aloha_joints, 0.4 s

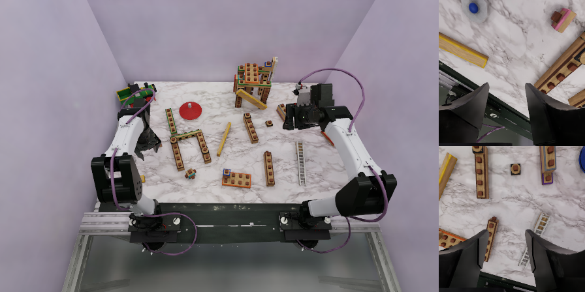R joints 5 80 75 -46 -10 -4, 345 -250 210, 59 21 -78, 24 -97 -8, 61. L joints 4 88 70 -65 -14 -37, 259 344 118, 7 24 -97, 67 -73 -13, 58. Camera -161 69 939, 48 -3 -87, -1 -100 2
[0.062, 1.544, 1.214, -1.137, -0.238, -0.639, 0.66, 0.080, 1.388, 1.303, -0.809, -0.173, -0.072, 0.70]

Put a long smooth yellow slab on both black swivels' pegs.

[0.462, 1.361, 0.840, -0.855, -0.437, -1.089, 0.75, 0.080, 1.388, 1.303, -0.809, -0.173, -0.072, 0.70]
